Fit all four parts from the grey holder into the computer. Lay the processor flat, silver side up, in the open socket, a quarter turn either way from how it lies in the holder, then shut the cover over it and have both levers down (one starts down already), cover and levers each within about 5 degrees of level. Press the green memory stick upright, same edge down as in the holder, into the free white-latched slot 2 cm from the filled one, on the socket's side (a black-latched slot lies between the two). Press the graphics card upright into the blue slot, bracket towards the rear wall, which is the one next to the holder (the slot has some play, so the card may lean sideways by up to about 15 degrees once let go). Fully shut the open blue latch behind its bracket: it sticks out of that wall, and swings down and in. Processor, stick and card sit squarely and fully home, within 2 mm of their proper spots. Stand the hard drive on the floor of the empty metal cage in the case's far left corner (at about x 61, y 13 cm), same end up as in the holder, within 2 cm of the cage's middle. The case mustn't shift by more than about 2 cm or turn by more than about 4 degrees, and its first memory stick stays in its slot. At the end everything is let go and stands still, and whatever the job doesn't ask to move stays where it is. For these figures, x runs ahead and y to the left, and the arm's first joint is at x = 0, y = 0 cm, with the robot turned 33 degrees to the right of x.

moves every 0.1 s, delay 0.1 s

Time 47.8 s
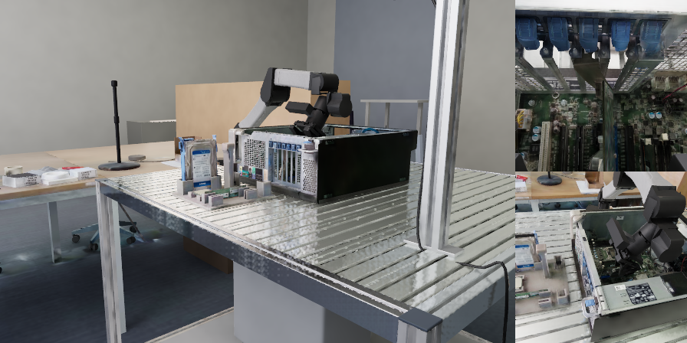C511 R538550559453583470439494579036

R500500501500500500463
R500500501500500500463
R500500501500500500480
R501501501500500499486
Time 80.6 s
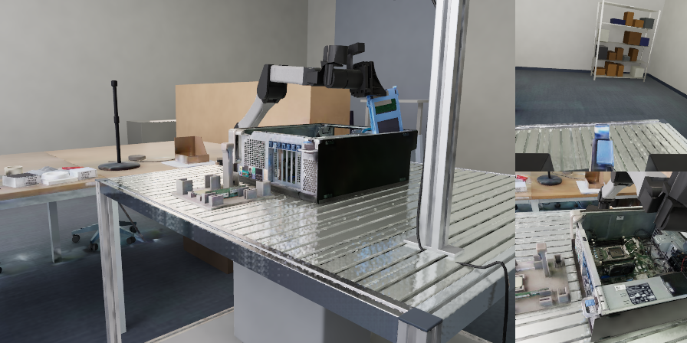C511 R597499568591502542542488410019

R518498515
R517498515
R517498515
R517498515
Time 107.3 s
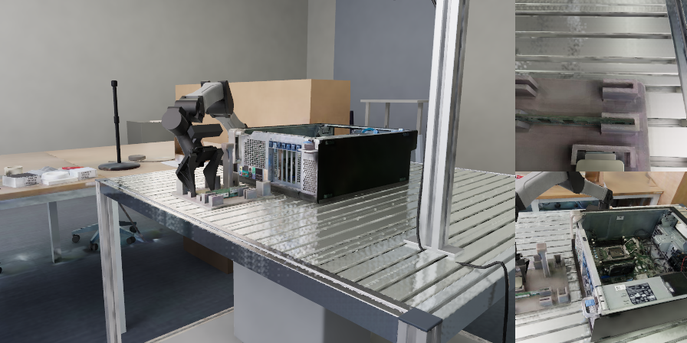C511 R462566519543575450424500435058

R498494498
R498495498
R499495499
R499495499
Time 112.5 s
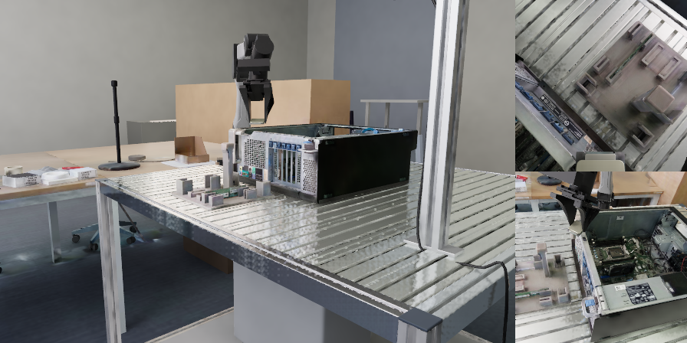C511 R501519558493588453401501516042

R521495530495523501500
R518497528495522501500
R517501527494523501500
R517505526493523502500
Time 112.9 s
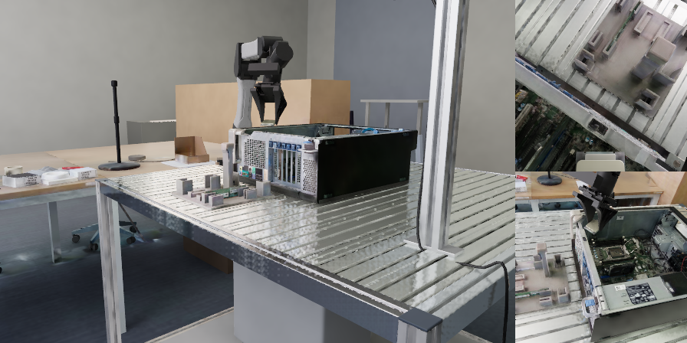C511 R510521569484588456406499534042

R515505524493522502500
R515509522492521503500
R514512520490522503500
R513513518490521503500
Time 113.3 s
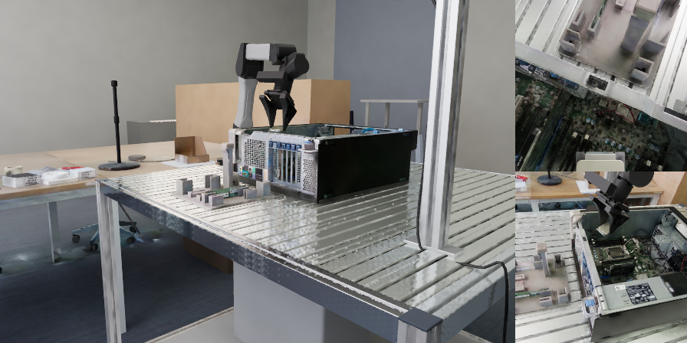C511 R518527578473587459414497551042

R512517517490520503500
R510520515489519504500
R509525515489519505500
R508529513489517505500
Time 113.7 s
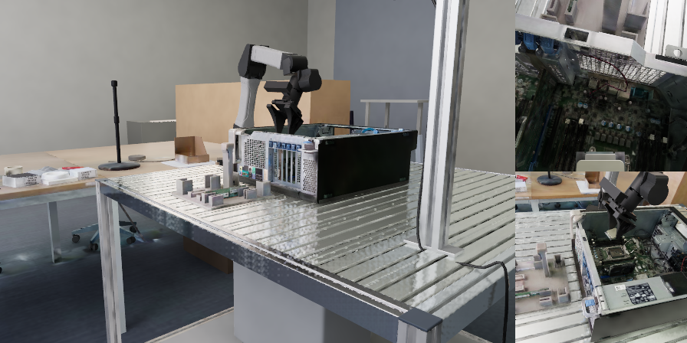C511 R523535585462583460424496565042

R507535512490516505500
R503528507492512505500
R502526504493509504500
R502522502493507503500
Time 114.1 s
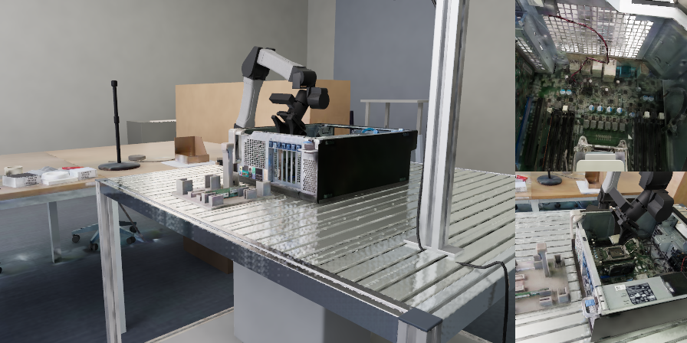C511 R525545591453579461433496574042

R501521502494505503500
R502521502496504503500
R501518501496502503500
R501516500497501502500
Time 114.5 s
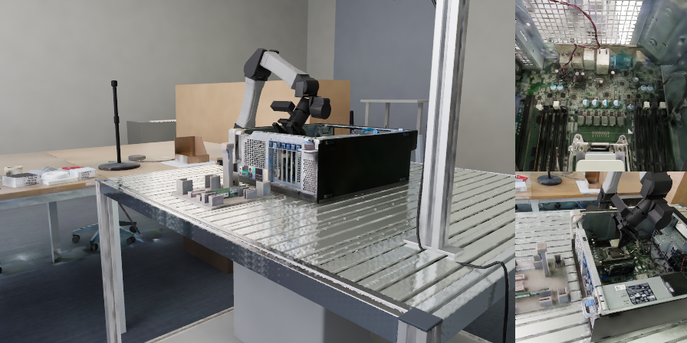C511 R526552592449577461438498578042

R501514500498501503500
R501512500498500503500
R501509499498500502500
R501509499498499502500
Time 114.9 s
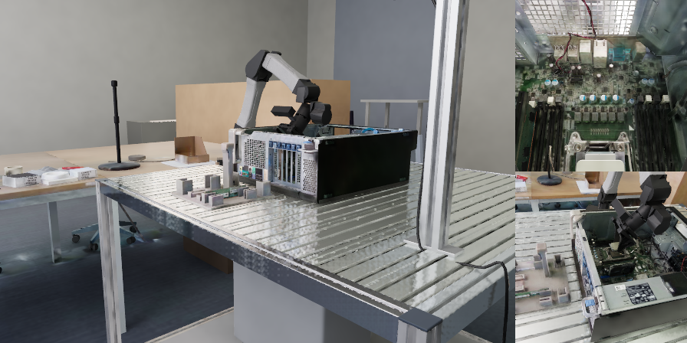C511 R526555593448577462439499579042

R501509499498499502500
R500511500498499503500
R500510500499499503500
R500507499499499503500
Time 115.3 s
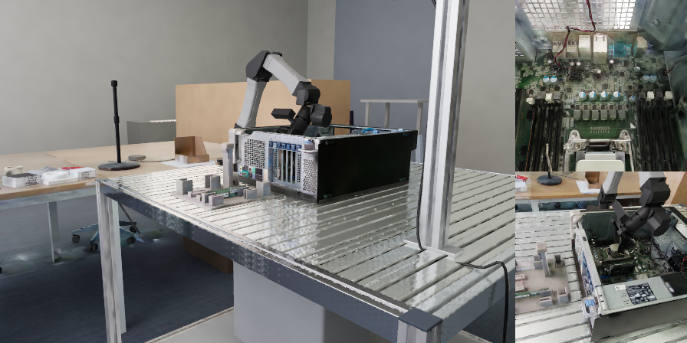C511 R526558593448576461439499579042

R500504498498499502500
R500503498498499502500
R500503499498499502500
R500502499498499502500
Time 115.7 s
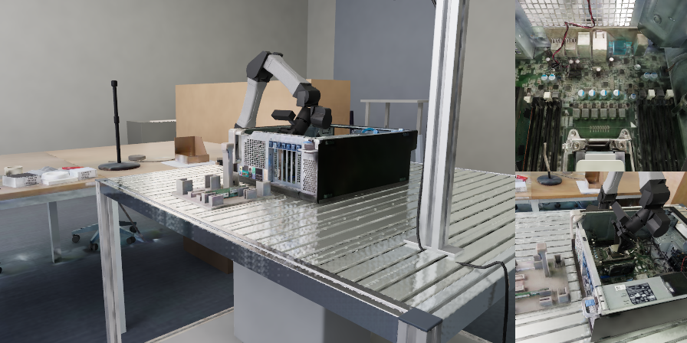C511 R526558593448576461439499580042

R500502499
R500502499
hold
hold
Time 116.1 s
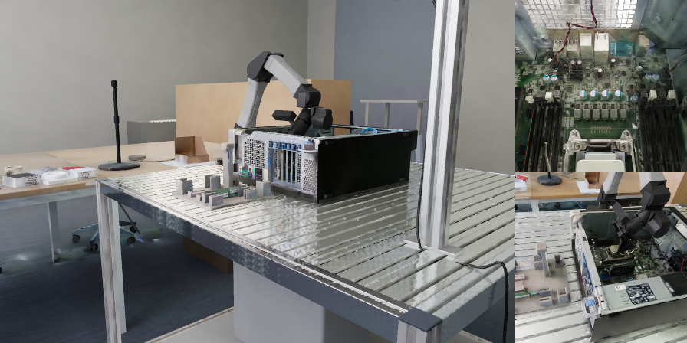C511 R526559593447575460439499579042

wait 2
R501502502
R503504503
R502505503
R501506501
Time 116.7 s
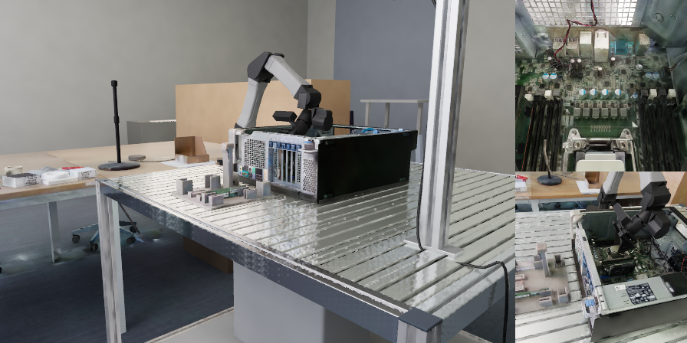C511 R527560593447575459438499579042

R500504500
hold
hold
hold
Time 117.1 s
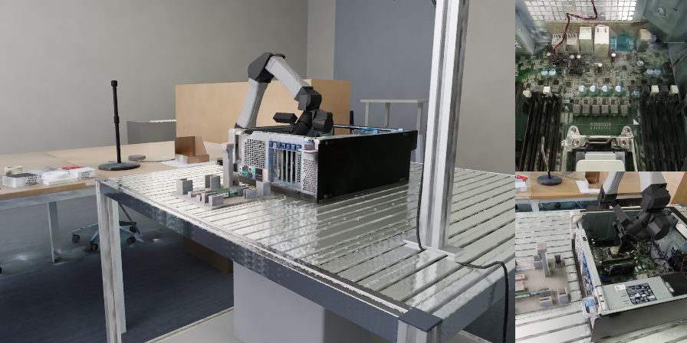C511 R527561593447575459438499579042

hold
R500500500501500500514
R500500500501500500506
hold
R501500498500501499495
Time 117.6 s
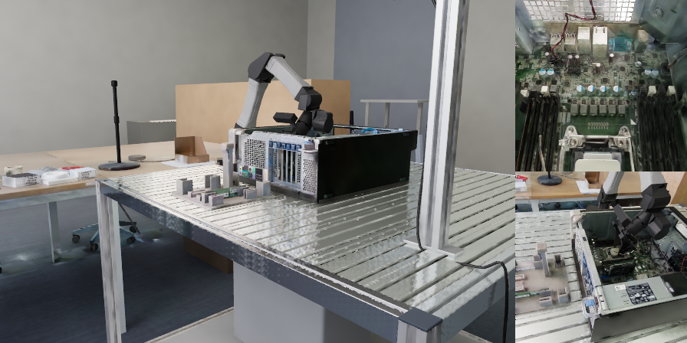C511 R527561594447574459438499579049

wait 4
R502500500
R502500500
hold
hold
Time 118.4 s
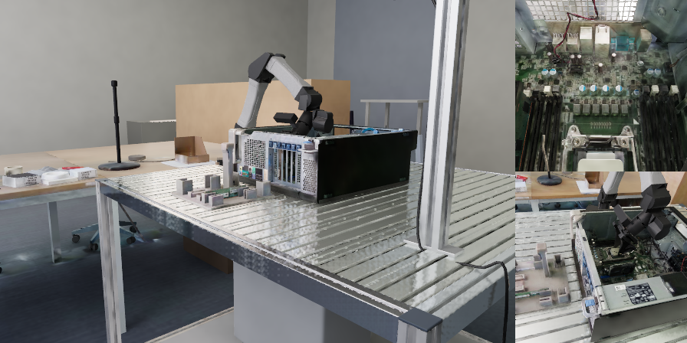C511 R527561593447574459438499579045

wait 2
R501491500
R501482500
R506470503502499496500
R512462506503499492500
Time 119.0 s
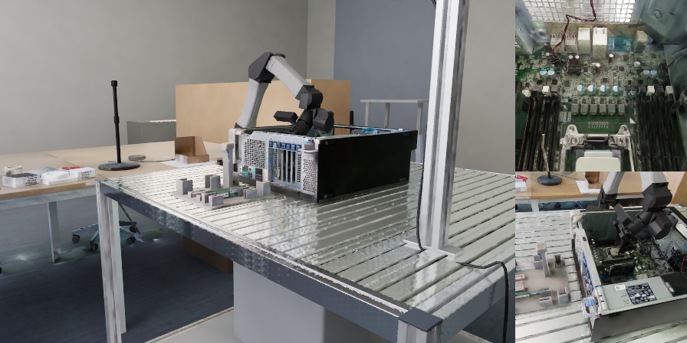C511 R527559594446575462439496579045

R519455511504499487500
R524450514505499484500
R530458518505499483500
R533470521504498485500
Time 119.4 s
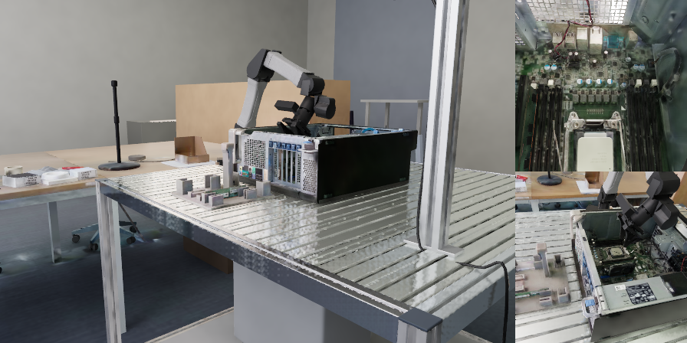C511 R531549597452582469440495580045

R531480523504498487500
R525487521503499490500
R520490516501500492500
R516491513500500494500
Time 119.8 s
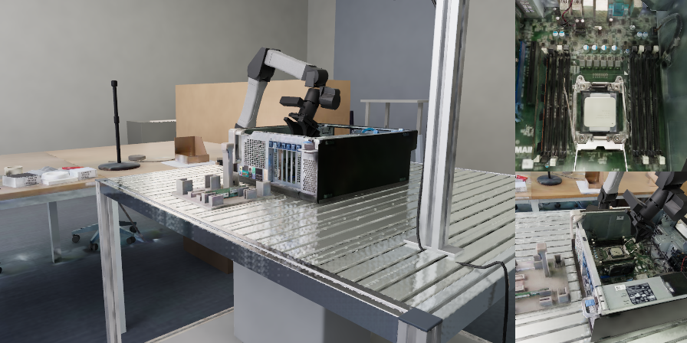C511 R540545603461588473438497579045

R514492511499500495500
R511493508499500496500
R509494507499499497500
R508494506
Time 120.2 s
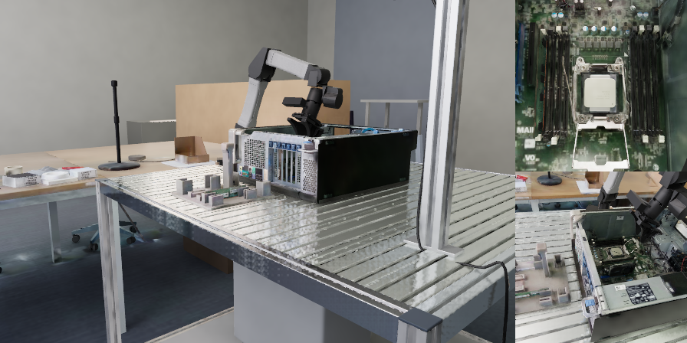C511 R544545606465590475439498579045

R509495506500499498500
R509495507
R506496505
R503497504
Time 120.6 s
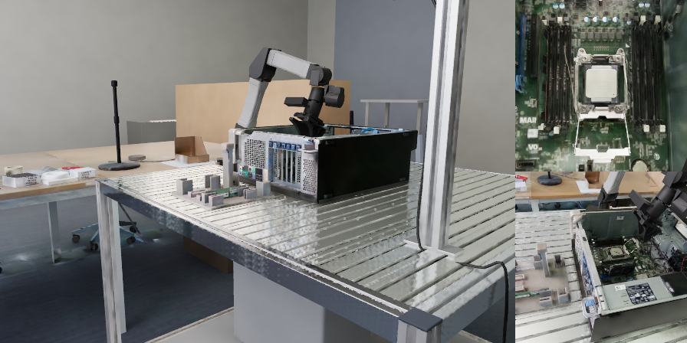C511 R547544608466591475439499579045

R501497502
R500496501
R500497501
R500497500
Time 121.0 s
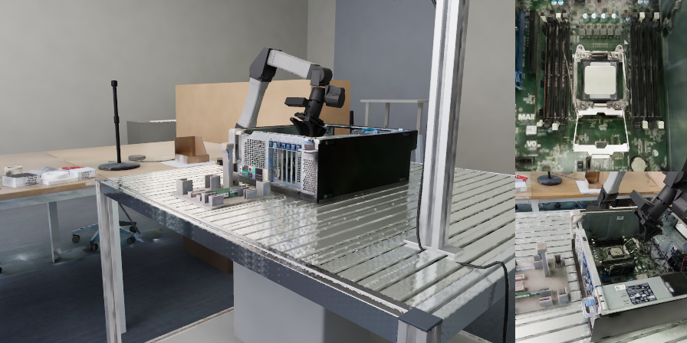C511 R547544609466591476439499579045

R500497499
R500497499
R500497499
R499497499
R499498499
R499498499
R499498499
R499498499
R499498499
R500498500
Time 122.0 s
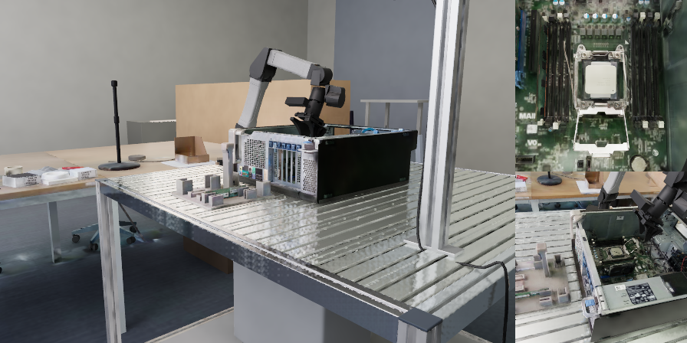C511 R547544609466591475438499579045

hold
hold
hold
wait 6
R500508500500500499460
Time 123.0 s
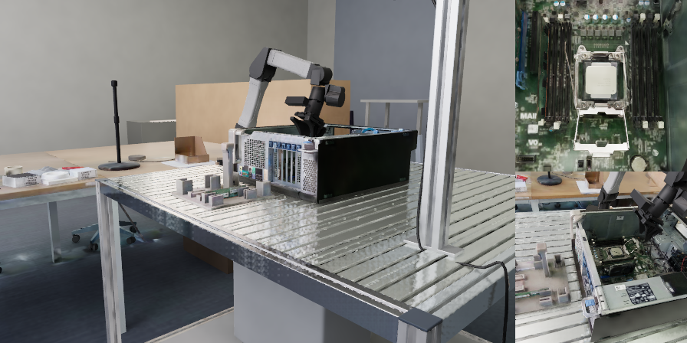C511 R547544609466591475438499579045

R499517500500500500460
R496525501501500501469
R490532503502500503490
R486526500503500503500
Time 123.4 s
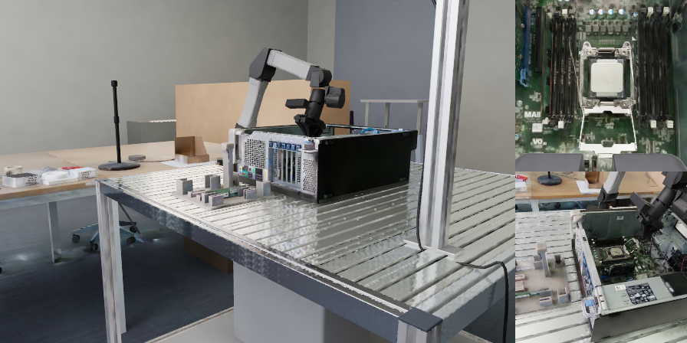C511 R549547608469591473438502579000

R482518496503501504500
R478508492502501503500
R474502487502501502500
R471497485
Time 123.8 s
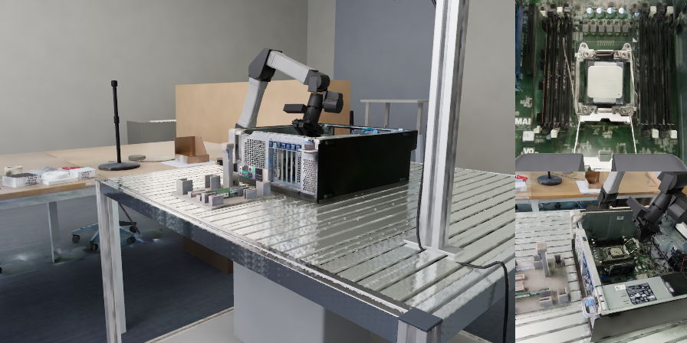C511 R546549607469591474438501578000

R470494484501500503500
R468497483501500504500
R467499483502500504500
R467502483502500504500
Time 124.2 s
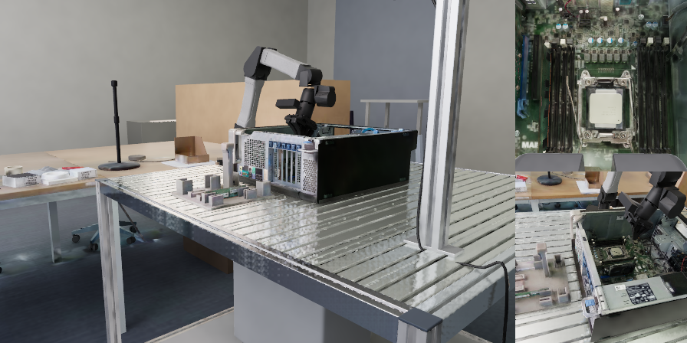C511 R539545601469591473438502579000

R467505483502500503500
R470511484502499503500
R470517486503499503500
R472523490503499504500
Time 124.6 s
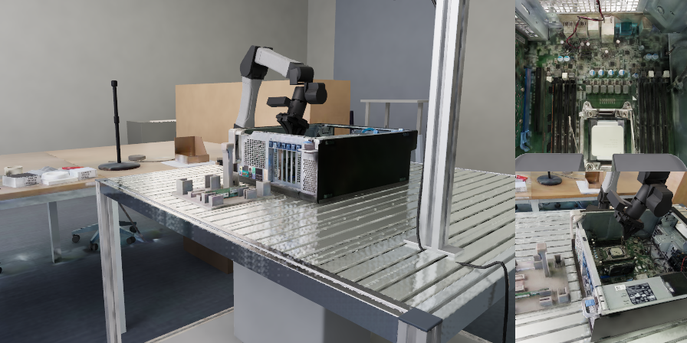C511 R531544594469591473439503579000

R474526493503499503500
R477527496504499503500
R480527498504499503500
R484522501504500503500
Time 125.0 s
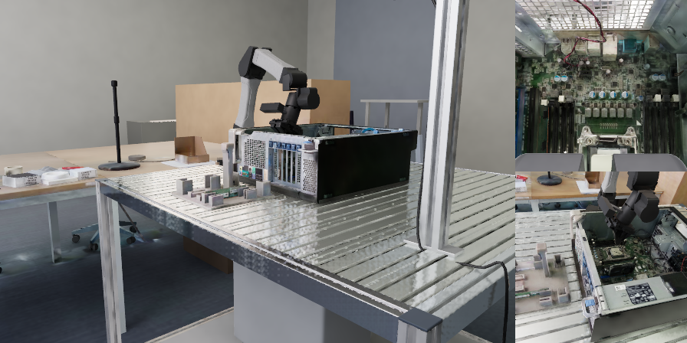C511 R526549590469591471438503578000

R486522503505500503500
R487523503504501503500
R488524503504501503500
R488525505505501503500
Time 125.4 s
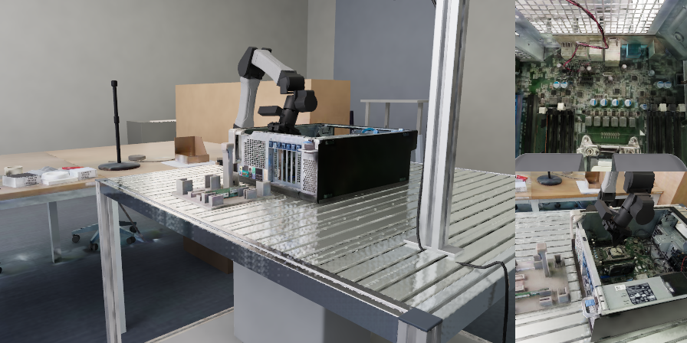C511 R524552588469590471437504578000

R489525504505501503500
R488524505505502503500
R489526506506502503500
R489528506506502503500
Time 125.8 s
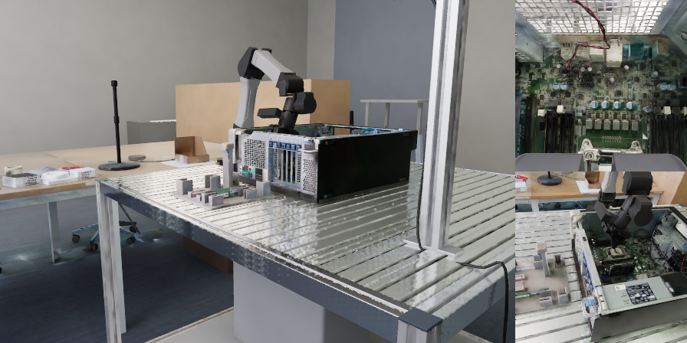C511 R524553588470590470437505577000

R489527506506502503500
R489525508507502504500
R489523508507501504500
R490522507506501504500
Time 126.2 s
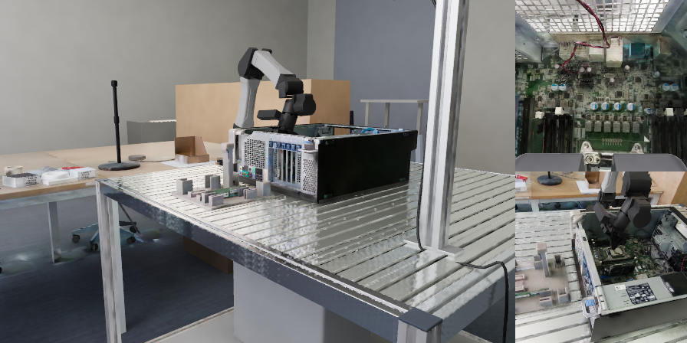C511 R524555588470590470437505578000

R490522507506501504500
R490522507506502503500
R491518507505502503500
R495510504503501501500
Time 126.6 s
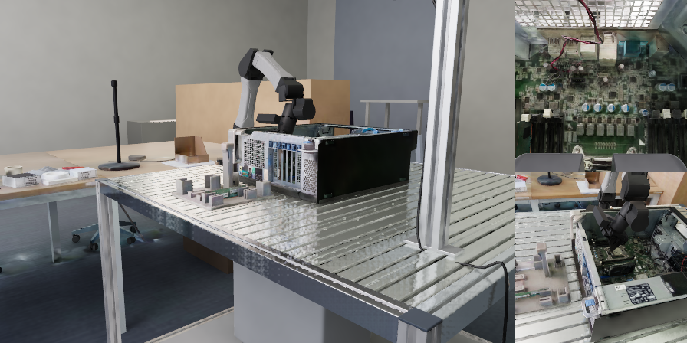C511 R522558589467591473437501578000

R499503501
R499503501
R499503501
R499503501
R499503501
R499502501
R499502501
R499502501
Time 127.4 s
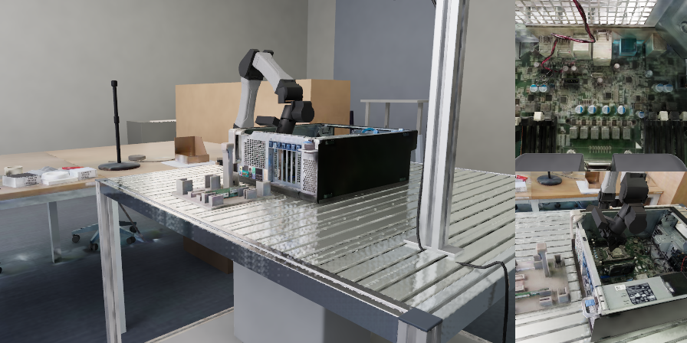C511 R521560589467591474438500578000

R499502501
R499502501
R499502501
R499502501
R499502501
hold
R499488501
R499475501
R507464492
R520454476495499497500
R528457467491499495500
R524467473492499495500
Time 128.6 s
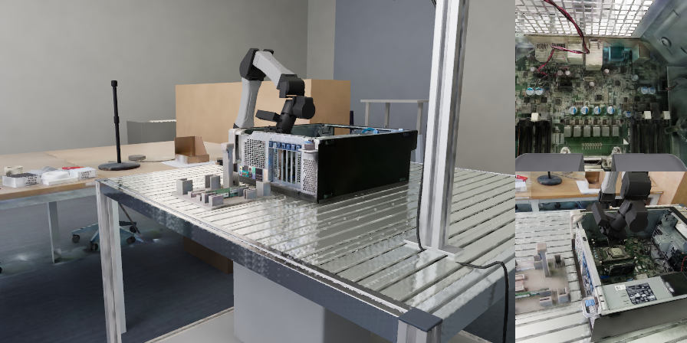C511 R521554589464591479438493579000

R518476481495499497500
R515479485495499497500
R516478485494499497500
R514478487494499497500
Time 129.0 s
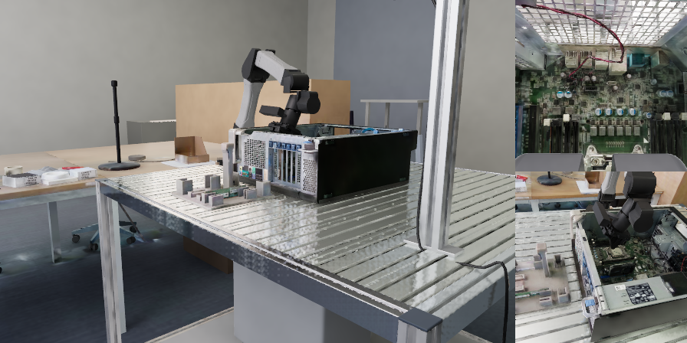C511 R524551584464591479438494579000

R513483488494499497500
R511487490495499497500
R510489492495499497500
R511487492495499497500
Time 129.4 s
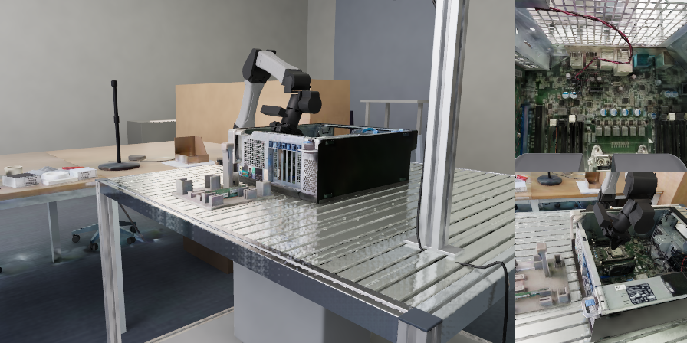C511 R525551583464591479438494579000

R511486493495499497500
R510486494495499497500
R510485493495499497500
R510484493495499497500
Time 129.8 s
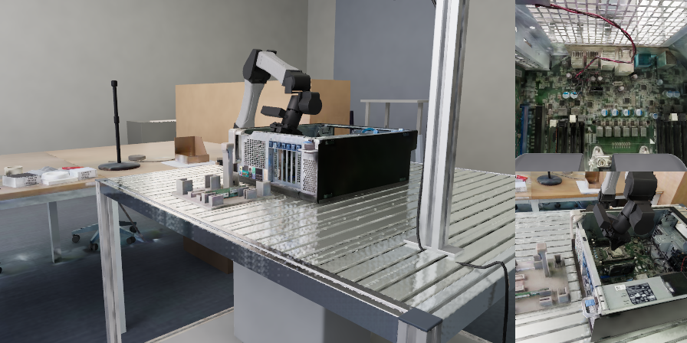C511 R525551583464591479438494579000

R510484493495499497500
R509485493495499497500
R508488496496499498500
R506490498497500498500
R505491498497500498500
